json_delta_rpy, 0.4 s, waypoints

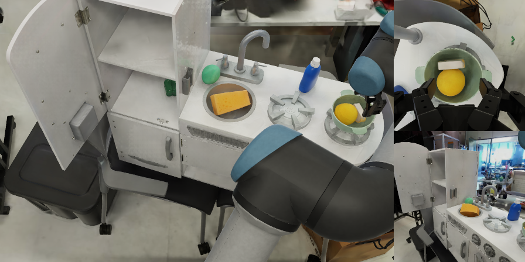R 751 -340 220, 7 -4 -100, -98 -17 -6, 66. Camera -8 61 1138, 57 3 -82, 6 -100 0

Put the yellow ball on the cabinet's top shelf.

{"arm": {"position": {"x": 13.7, "y": 15.7, "z": 8.4}, "rotation": {"roll": 2.7, "pitch": 3.6, "yaw": -15.3}}}
